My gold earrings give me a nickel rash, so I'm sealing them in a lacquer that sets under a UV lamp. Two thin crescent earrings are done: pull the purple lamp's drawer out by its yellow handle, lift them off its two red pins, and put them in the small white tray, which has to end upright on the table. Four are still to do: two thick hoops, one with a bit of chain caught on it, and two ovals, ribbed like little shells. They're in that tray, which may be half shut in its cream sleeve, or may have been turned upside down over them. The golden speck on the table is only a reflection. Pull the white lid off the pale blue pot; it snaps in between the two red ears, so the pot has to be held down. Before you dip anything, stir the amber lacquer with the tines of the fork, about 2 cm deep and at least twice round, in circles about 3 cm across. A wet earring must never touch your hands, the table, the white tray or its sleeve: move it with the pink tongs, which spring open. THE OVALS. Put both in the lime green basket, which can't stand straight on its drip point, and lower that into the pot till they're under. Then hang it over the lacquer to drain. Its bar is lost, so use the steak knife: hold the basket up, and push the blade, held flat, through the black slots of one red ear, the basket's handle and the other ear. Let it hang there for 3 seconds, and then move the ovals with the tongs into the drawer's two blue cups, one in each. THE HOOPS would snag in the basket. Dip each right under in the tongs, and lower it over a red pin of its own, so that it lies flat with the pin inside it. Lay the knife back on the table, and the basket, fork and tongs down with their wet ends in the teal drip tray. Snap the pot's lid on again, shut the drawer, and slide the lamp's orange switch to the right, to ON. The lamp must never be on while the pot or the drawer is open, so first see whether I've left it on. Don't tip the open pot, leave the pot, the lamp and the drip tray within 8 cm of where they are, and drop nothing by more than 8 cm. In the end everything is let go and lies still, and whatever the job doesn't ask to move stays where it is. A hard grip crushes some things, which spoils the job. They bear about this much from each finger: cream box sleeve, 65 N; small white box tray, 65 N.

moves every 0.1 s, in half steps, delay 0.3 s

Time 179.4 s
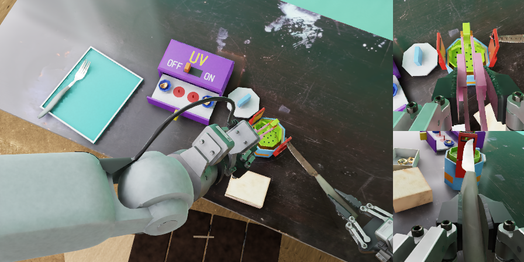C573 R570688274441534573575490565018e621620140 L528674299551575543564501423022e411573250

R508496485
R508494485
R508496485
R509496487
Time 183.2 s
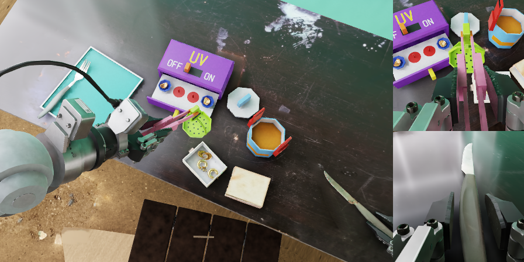C573 R600714264433534566571500571032e617635151 L486666304555573541568489428022e369584227

L456498532497494497490
L459502529
L449504532496498495490e492498488
L430506544494494495490e492500486
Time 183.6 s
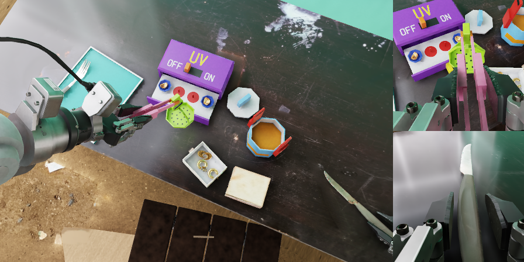C573 R601713264434534566571500571032e617636150 L477667309556573539569485429022e366587223

L453502531
L457504530497498497490
L451508532494500495490
L428516545494494495490
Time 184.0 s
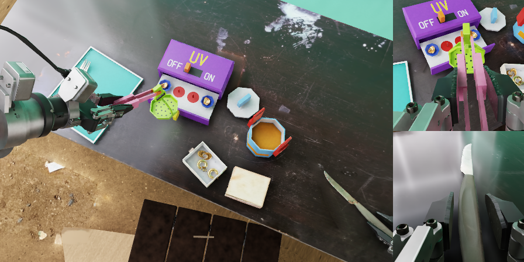C573 R601713264433534566571500571032e617636150 L467668315557572539570481431022e364587221

L454510529497494497490
L456510528497496497490
L451512532494498495490e509492510
L432518546494496495490e512492513
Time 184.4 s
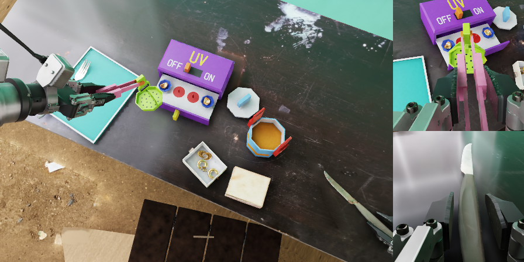C573 R601713264433534566571500571032e617636150 L458669321559572537570477432022e363588221

L455512530
L455510530498496499490
Re496510495 L451512532495498497490
Re496510493 L434518543495496497490
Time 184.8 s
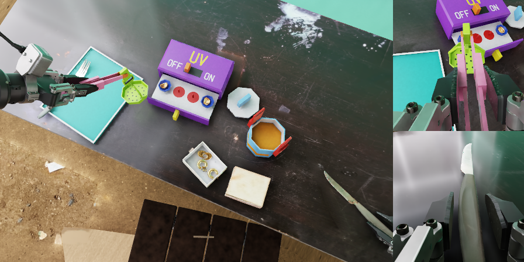C573 R601713264433534566571500571032e617636150 L448672327561571536570473434022e364588222

L456512528
L456512528498496499490
L453512531496498495490
L438516542496496495490
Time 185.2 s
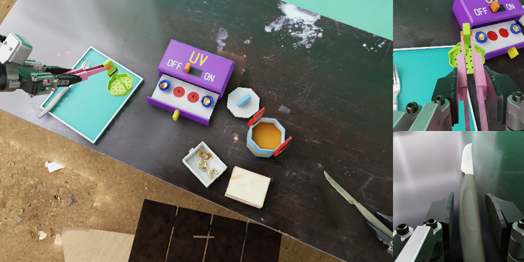C573 R601714264433534566571500571032e617637150 L438675332562570534570469436022e366589225

L455512530
L464514526498496499490
L473516521
L471518521498498499490
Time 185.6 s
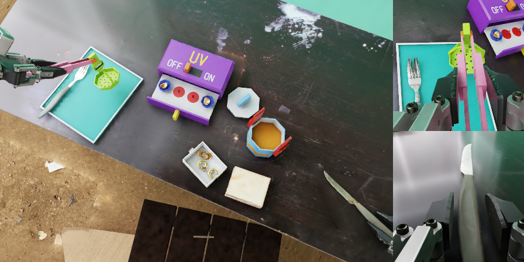C573 R601713264433534566571500571032e617637149 L429677338564569534570466438022e369590229

L476512518
L482508516
L493508511
L502510506
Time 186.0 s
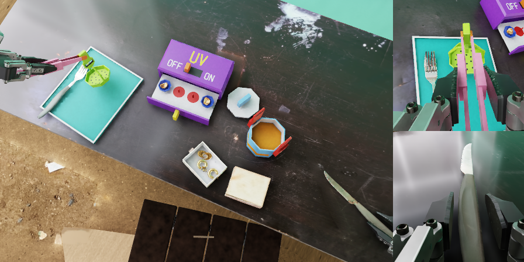C573 R601713264433534566571500571032e617637149 L423681341564569533571464439022e371592232

L507510502
L505510503
L505510503
L505508503
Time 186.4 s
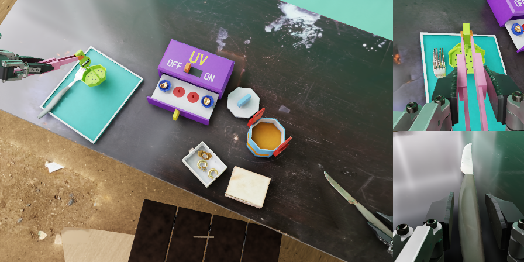C573 R601713264433534566571500571032e617637149 L421684342564570533571464440022e373594234

L505502503499500498514e511498509
L505498503499500498512e509496508
L502498501500500500511
L503496503
